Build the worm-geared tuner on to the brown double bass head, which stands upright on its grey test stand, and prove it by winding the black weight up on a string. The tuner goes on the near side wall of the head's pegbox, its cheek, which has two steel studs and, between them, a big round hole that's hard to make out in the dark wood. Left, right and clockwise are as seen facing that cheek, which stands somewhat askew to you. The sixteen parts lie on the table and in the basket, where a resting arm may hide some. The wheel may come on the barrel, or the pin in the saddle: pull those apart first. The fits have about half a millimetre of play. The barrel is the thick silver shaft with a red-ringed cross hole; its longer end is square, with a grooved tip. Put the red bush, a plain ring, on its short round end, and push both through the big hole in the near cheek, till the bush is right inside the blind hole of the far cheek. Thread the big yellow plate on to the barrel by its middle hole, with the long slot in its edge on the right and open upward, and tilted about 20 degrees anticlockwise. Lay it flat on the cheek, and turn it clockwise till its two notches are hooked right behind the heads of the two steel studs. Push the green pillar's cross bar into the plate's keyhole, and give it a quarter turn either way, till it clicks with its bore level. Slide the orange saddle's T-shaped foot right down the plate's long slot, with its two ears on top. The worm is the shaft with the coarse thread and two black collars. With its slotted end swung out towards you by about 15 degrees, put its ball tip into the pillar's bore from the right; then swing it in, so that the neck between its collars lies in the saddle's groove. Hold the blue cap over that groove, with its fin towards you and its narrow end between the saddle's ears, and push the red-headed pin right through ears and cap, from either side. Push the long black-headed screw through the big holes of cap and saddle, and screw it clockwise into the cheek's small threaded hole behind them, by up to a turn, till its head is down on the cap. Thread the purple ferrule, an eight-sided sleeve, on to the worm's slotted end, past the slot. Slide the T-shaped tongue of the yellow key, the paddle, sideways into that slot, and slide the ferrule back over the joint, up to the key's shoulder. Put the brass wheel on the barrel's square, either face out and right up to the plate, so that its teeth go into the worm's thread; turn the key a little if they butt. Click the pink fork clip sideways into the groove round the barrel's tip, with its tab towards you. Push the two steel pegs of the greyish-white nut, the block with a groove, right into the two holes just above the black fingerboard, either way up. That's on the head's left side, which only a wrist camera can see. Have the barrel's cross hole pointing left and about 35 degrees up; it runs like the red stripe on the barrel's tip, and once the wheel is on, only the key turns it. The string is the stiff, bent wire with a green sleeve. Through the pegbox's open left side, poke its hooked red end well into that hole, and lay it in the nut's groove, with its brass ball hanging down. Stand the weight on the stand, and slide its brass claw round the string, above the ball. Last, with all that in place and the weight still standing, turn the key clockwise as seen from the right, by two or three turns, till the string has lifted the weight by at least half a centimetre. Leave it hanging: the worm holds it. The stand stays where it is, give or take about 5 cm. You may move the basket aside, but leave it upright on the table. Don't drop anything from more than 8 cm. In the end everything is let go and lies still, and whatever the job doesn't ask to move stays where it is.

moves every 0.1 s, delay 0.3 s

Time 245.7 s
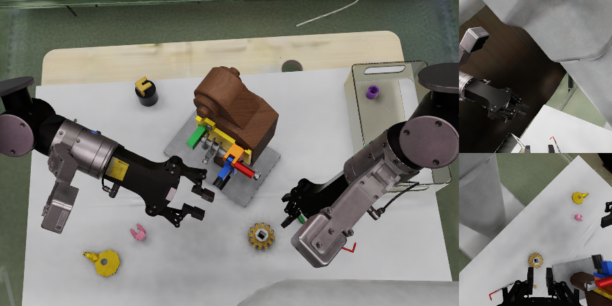C571 R521674283451583475433482572017e623588274 L490670290592520466461558429026e398606262

L499502499485490494500
L499503498485490495500
L498503498485490495500e495513486
L499502498485491495500e494515484
L499502498485490494500
